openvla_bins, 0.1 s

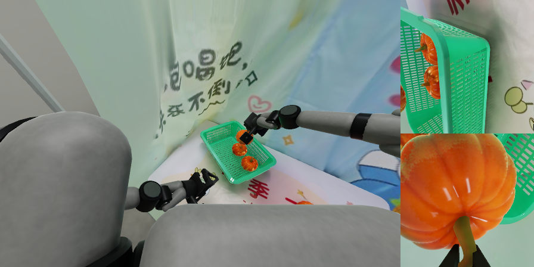R 248 -18 708, -6 27 96, -75 -65 13, 8. L 36 204 551, 73 15 67, -52 75 40, 89. Base. Camera 686, 1 -69 -72

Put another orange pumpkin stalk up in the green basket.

128 123 138 128 136 134 0 128 128 128 128 128 128 255 128 128 128
